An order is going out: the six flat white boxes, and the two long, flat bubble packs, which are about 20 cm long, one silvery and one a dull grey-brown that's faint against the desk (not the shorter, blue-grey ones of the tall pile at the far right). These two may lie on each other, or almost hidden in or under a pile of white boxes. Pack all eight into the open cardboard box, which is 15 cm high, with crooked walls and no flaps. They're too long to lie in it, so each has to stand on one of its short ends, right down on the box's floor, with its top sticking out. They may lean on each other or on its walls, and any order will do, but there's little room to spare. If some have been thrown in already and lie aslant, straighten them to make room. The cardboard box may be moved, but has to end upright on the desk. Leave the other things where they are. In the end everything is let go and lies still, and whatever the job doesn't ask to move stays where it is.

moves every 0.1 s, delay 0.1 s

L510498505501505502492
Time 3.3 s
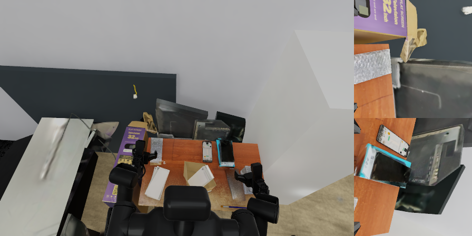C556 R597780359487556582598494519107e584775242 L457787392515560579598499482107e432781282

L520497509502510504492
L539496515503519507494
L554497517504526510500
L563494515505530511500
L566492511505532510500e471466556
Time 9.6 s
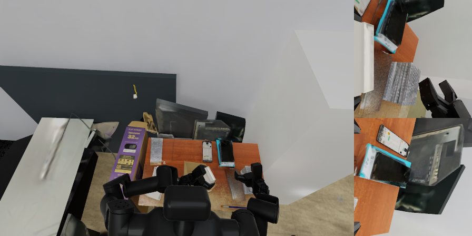C556 R597780359487556582598494519107e584775242 L553789351582545534538501407096e424765316

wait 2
L492493497
L484485494
L465481491501496498500
L449482487501491497500
L437493482499486497500
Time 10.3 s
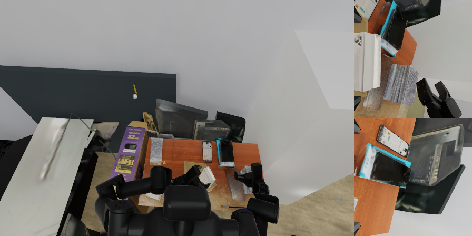C556 R597780359487556582598494519107e584775242 L539782347581543540544501410096e412761309

L432499481499483496500
L430508480498482498511
L430512479497481500511e451461449
L431517480496481501508e459456457
L432521479495481502500
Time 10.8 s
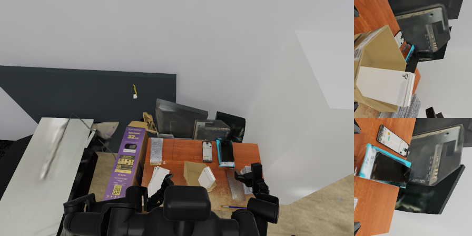C556 R597780359487556582598494519107e584775242 L503783339563540566573498431107e387745287

L431524480496481504500
L432525479495482504500
L437529483495484504500
L443531487496485503500
L461527493497490502500
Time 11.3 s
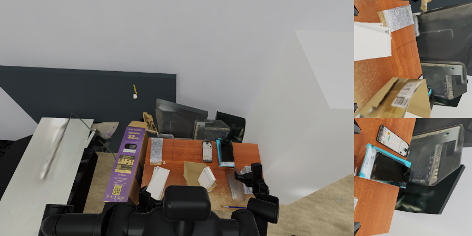C556 R597780359487556582598494519107e584775242 L470795331536546581591499460107e378728279

L477523497498494502500
L490511500500497501500
L498504498
hold
hold
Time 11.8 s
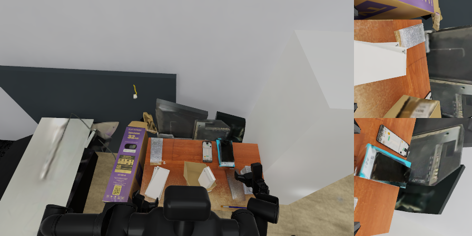C556 R597780359487556582598494519107e584775242 L464800331531548582593500464107e379729278

L504510504
L509519510
L510523514
L510524515
L507520512
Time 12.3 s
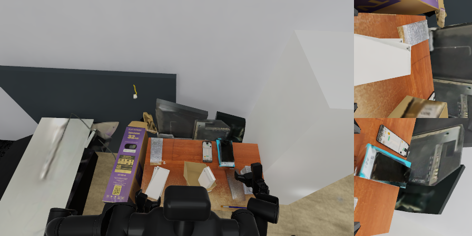C556 R597780359487556582598494519107e584775242 L468810335532548582593500464107e381736277

L503515508
L501508504500500500460
L500502502500500500460
L501500501500500500460
L501500501500500500460
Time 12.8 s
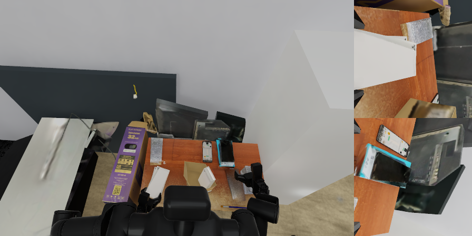C556 R597780359487556582598494519107e584775242 L468814337531548582593500464083e383740276

L500500501500500500460
L500500501500500500460
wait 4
L501488501501501500490
L502476502502502500490
L513460509514513501490
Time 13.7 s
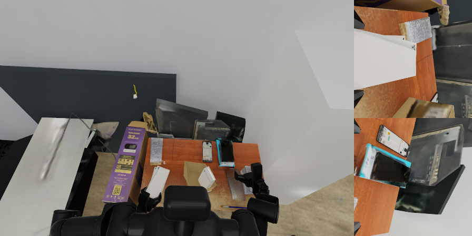C556 R597780359487556582598494519107e584775242 L469809337532548582593500463083e382738277

L524451514524524502490
L527449516529529504490
L530447517531531506490
L530452516532531509490
L531455516532531510490
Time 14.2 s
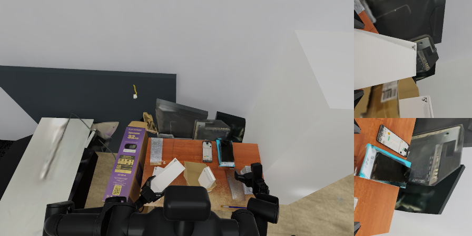C556 R597780359487556582598494519107e584775242 L485784344572514568559538429083e380731283

L530462514531530512490
L530465513532530514490
L531467511533529515490
L531466511533528514490
L532466508533528515490
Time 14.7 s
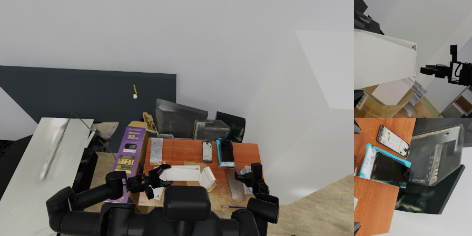C556 R597780359487556582598494519107e584775242 L501768347596514523500584446083e384734294

L532466508533527516490
L533466506533527516490e534524546
L533467506534527516490e542517555
L533467505534526516490
L533469503534525517490
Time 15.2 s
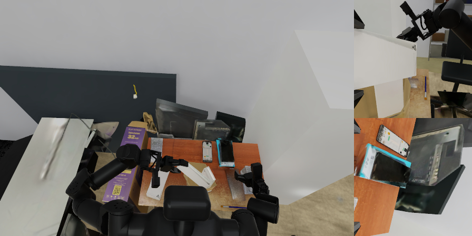C556 R597780359487556582598494519107e584775242 L517755349588546491455589512083e401740317

L533471500534525518490
L532473499534525520490
L530475497535524521490
L529476496535524521490
L526485495532522520490
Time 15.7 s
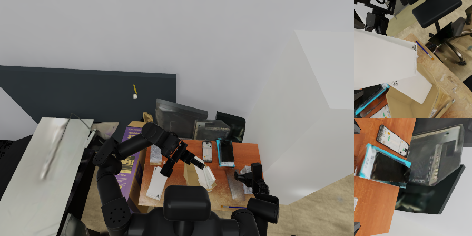C556 R597780359487556582598494519107e584775242 L533743349558581496449540577083e429723344

L523493496530519519490
L515499497522514514490
L509500499515509510490
L503502501507503505490
hold
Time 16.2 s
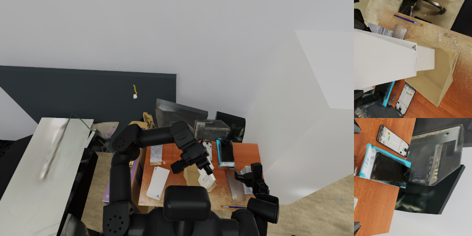C556 R597780359487556582598494519107e584775242 L540741347539591515463500593083e449705350

hold
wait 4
L499511500500499499490
L498521499501498498490
L497537496500499498490
L497548496500500498490
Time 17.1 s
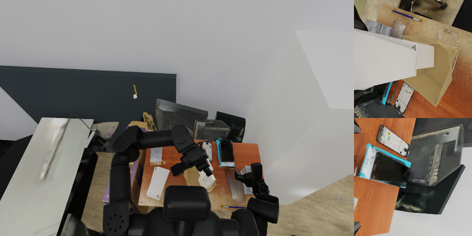C556 R597780359487556582598494519107e584775242 L539750348540590519461498592083e447712350

L497555494
L497555494498501498490
L497554494e489537491
L497553494e491531490
L500542497499500502490
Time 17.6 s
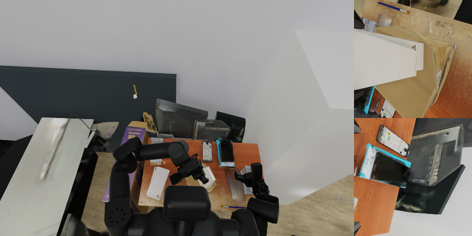C556 R597780359487556582598494519107e584775242 L538777348543588519462499592083e444731346

L503532497497500504490
L505523498498500504490
L504520499498500503490
L506511499499501502490
L507504500
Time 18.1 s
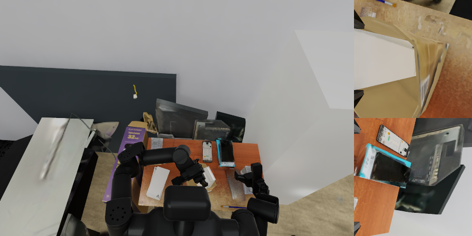C556 R597780359487556582598494519107e584775242 L540789347538591516461500592083e446736345

L505500500
Le502493503
Le501493503
hold
hold
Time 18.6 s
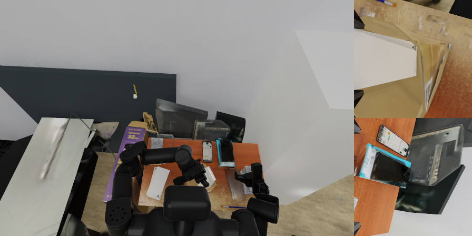C556 R597780359487556582598494519107e584775242 L541789347537591516462500592083e448735345

hold
hold
L500500500499500501516
L500500500499500501516
L501500500500500500514
hold
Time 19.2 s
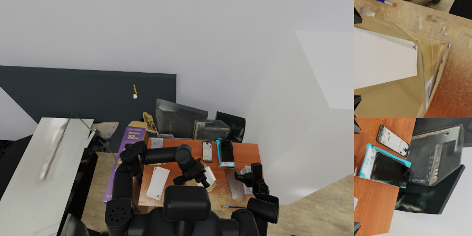C556 R597780359487556582598494519107e584775242 L541789348537592516462500592098e448734346

hold
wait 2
L496489498
L493477497
L483470500492493496500
L474469500483485491500
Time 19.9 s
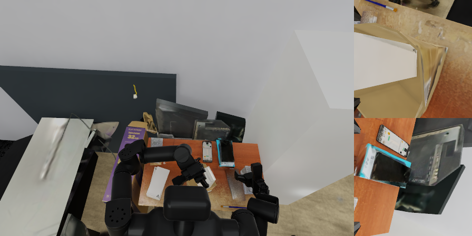C556 R597780359487556582598494519107e584775242 L538782345539592510459507591099e441734344

L464482505476477487500
L460495503470473484500
L458502501468471484508
L459501499467470483508
L461506499468470483506
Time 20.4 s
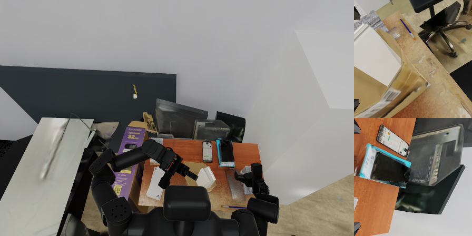C556 R597780359487556582598494519107e584775242 L519776345566574490436563544105e410739328

L461511500469470485500
L463515497469469485500
L465518497469469484500
L466522494469469484500
L466523494470468485500
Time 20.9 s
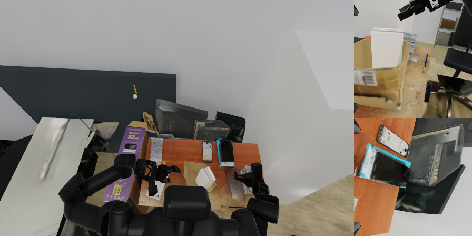C556 R597780359487556582598494519107e584775242 L502781345591542503461586467107e387737301

L467524490471468486500
L468525488471468486500
L469524486472467486500
L469524485472466487500
L471524483473465487500
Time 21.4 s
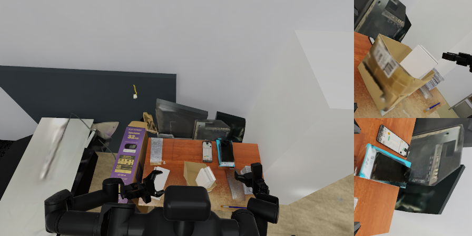C556 R597780359487556582598494519107e584775242 L485791342585525546524560423107e379728286

L473523483473465488500
L474522481473465488500
L475521483474464489500
L480523485476466489500
L484523488478469490500
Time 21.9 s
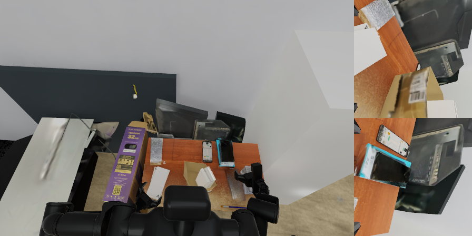C556 R597780359487556582598494519107e584775242 L471802336547538579582515444107e379730281

L490518492484477493500
L496512494490486495500
L499506497495493497500
Le501503494
hold
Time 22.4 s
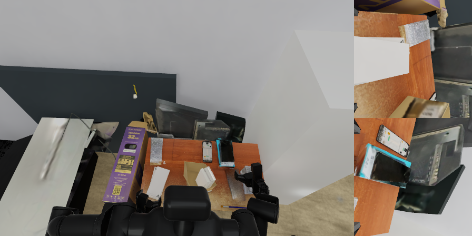C556 R597780359487556582598494519107e584775242 L467808333531549582594500465107e381736278

hold
hold
L501498501
hold
hold
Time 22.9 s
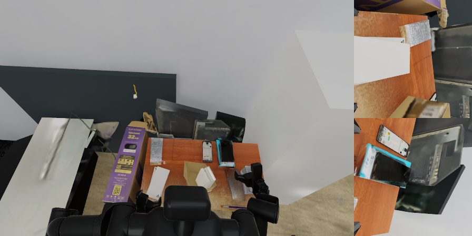C556 R597780359487556582598494519107e584775242 L468808334531549582594499465107e381737277

hold
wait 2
L503507504
L506514508500499500500
L506517511501498500500
L505516511501498500500
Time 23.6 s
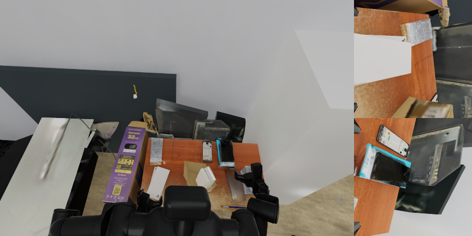C556 R597780359487556582598494519107e584775242 L469813336530549582594499466107e383740277

L503514508
L502512506
L501507504500499500460
L501501503500499500460
L500500502500499500460
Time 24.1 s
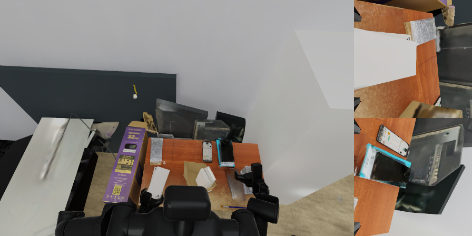C556 R597780359487556582598494519107e584775242 L470818338529549582594500467083e385745276

L500499501500499500460
L500499501500499500460
L500500501500500500460
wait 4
L501489501501500500490
L502478502502501499490
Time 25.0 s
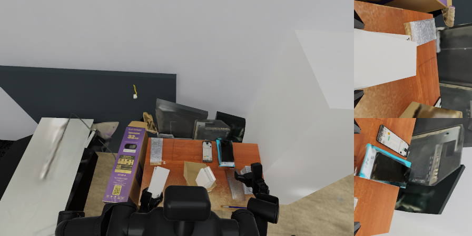C556 R597780359487556582598494519107e584775242 L470816338528549583595500468083e385744277

L509460508510508498490
L515447513518514498490
L522442514524522500490
L527443512529528502490
L527450514530529506490
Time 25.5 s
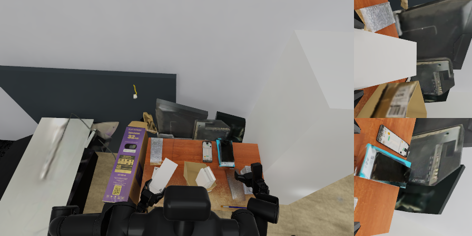C556 R597780359487556582598494519107e584775242 L480790343556520581579516441083e381736281

L526459515529529510490
L525463514529530513490
L525465512530529514490
L526467511530528514490
L527469509530528515490
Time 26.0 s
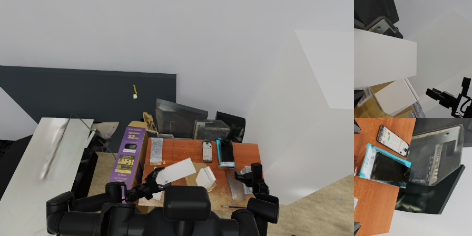C556 R597780359487556582598494519107e584775242 L495773348590506543529566430083e381732289

L527469509531527515490
L527469508531527515490
L527469506531526516490
L528469506531525517490e527520539
L528469504532525517490e534516546
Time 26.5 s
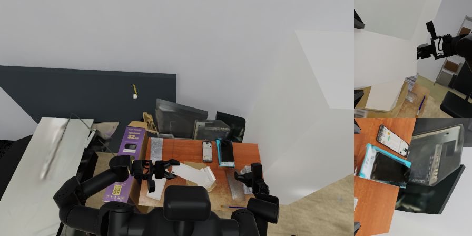C556 R597780359487556582598494519107e584775242 L509760349596529501472593474083e390737305

L528468503532525516490
L527470502532524517490
L527472500533524517490
L527474498533524518490
L527475497533523519490
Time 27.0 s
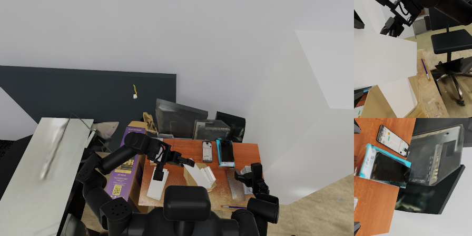C556 R597780359487556582598494519107e584775242 L522748349575565488445571544083e412733332

L525477496532523519490
L524480495532523520490
L521489496531520519490
L518496495529518517490
L512501497520513512490
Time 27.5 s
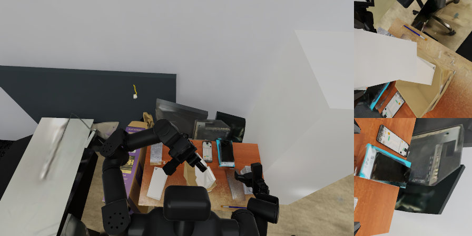C556 R597780359487556582598494519107e584775242 L533741347544589509456513589083e437712349

L508502498513509508490
L503502501507504505490
hold
hold
hold
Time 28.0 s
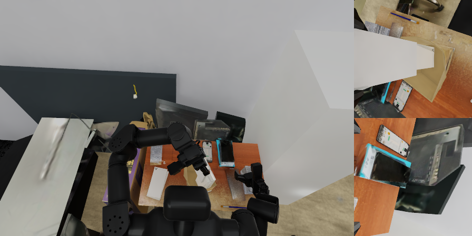C556 R597780359487556582598494519107e584775242 L535741347538591516462500593083e445706350

hold
L499512500501500498490
L499523500502499497490
L498539498
L498549497499500498490
L497555495
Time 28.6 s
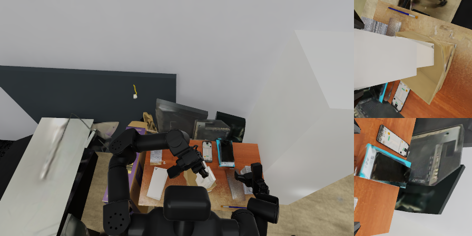C556 R597780359487556582598494519107e584775242 L535755348541589520461497592083e443717349

L496556494499500499490
L496555495
L496554494
L501542496497500502490e499520492
L505532497496500504490e508506498
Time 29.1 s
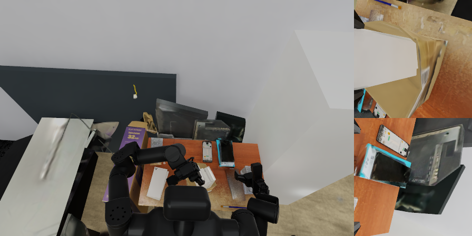C556 R597780359487556582598494519107e584775242 L534782346541590518462499592083e441736344

L506523502499500504490
L505519501499500503490
L505512500499500502490
L506505500499500502490
L505501500e505493503
